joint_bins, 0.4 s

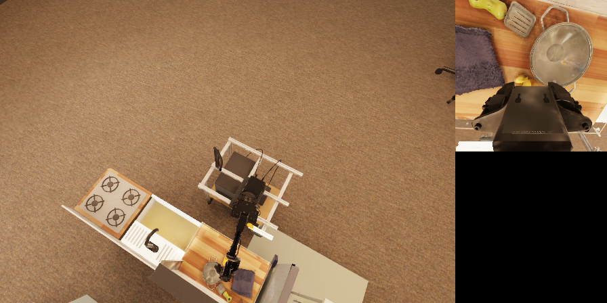R joints 13 18 15 -5 60 4, 322 52 67, -7 -12 -99, 19 -98 11, 45. Camera 329 73 1335, -38 -22 -90, -49 87 0

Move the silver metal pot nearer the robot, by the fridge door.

134 135 117 114 124 132 234
